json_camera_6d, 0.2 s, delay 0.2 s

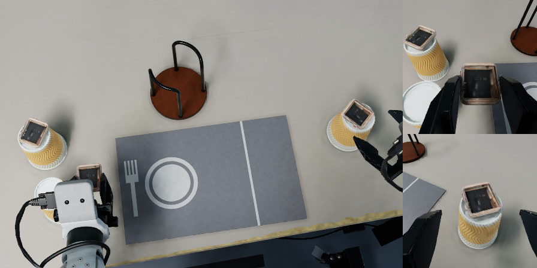R 278 -9 871, -53 -54 65, 81 -56 19, 71. L -170 71 833, -10 -69 72, 99 -10 4, 38. Camera 938, 0 -31 -95
{"right": {"position": [0.278, -0.009, 0.871], "rotation": [-0.261, -0.625, -0.735, 0.806, -0.561, 0.191], "gripper": 0.071}, "left": {"position": [-0.170, 0.071, 0.833], "rotation": [-0.049, -0.720, -0.693, 0.994, -0.105, 0.039], "gripper": 0.038}}

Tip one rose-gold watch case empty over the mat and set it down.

{"right": {"position": [0.278, -0.009, 0.871], "rotation": [-0.261, -0.625, -0.736, 0.806, -0.561, 0.191], "gripper": 0.070}, "left": {"position": [-0.103, 0.070, 0.878], "rotation": [0.323, -0.669, -0.670, 0.905, 0.425, 0.011], "gripper": 0.000}}
